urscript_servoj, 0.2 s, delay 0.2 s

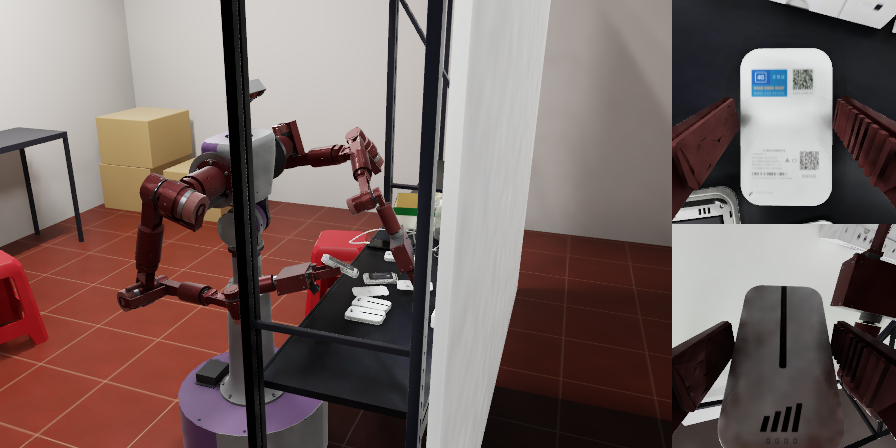R joints 73 -96 -72 -118 101 37 74, 444 -303 152, 92 32 24, -27 94 -22, 63. L joints -16 111 30 -55 -99 70 -89, 615 -60 34, 40 11 -91, 25 -97 -1, 62. Camera 938 -1681 816, -32 88 -34, 94 34 0
servoj([1.2683, -1.6697, -1.2566, -2.0561, 1.7585, 0.6531, 1.2992]) # right
rq_move(82) # right
servoj([-0.2765, 1.9366, 0.5316, -0.9519, -1.7309, 1.2140, -1.5523]) # left
rq_move(84) # left

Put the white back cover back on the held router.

rq_move(196) # right
servoj([-0.2748, 1.9320, 0.4730, -0.9331, -1.7026, 1.2604, -1.5324]) # left
rq_move(102) # left
